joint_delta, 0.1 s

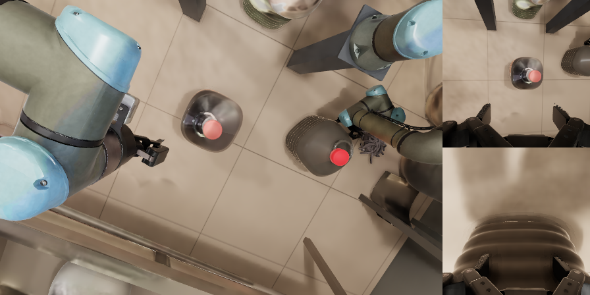R joints -33 21 84 -198 -122 83, -227 -642 119, -47 24 -85, -44 -90 -1, 87. L joints 267 -95 101 -96 -84 -3, -461 170 988, 0 -12 -99, 0 -99 12, 87. Camera -314 85 1531, -18 -14 -97, 43 -90 5

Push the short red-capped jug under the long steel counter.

R501500500501499501501 L500500500500500500501
